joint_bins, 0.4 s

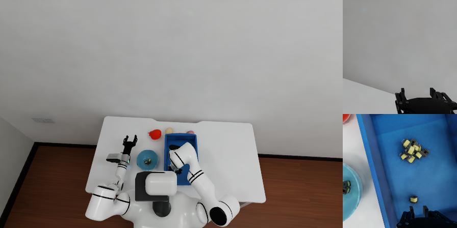R joints 120 117 -48 69 28 23 24, 278 -40 78, 0 0 -100, -14 -99 0, 26. L joints -14 -120 118 19 -33 60 -27, 473 277 153, 100 -7 -6, -4 -93 36, 62. Camera -112 -36 1417, 53 4 -84, 8 -100 1

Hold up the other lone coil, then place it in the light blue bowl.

117 140 119 107 128 135 135 107 128 128 128 128 128 128 128 255
